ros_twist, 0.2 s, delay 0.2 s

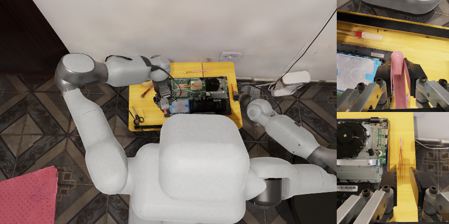R 469 -280 75, 57 6 -82, 9 -100 0, 20. L 353 89 79, -27 -8 -96, -30 95 1, 16. Camera -36 53 1285, 30 1 -95, 5 -100 0

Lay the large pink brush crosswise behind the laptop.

right_twist: {linear: {x: 0.000, y: 0.000, z: 0.000}, angular: {x: 0.00, y: 0.00, z: 0.00}}
right_gripper: {position: 0.020}
left_twist: {linear: {x: 0.139, y: -0.033, z: 0.000}, angular: {x: -0.03, y: -0.01, z: 0.66}}
left_gripper: {position: 0.000}
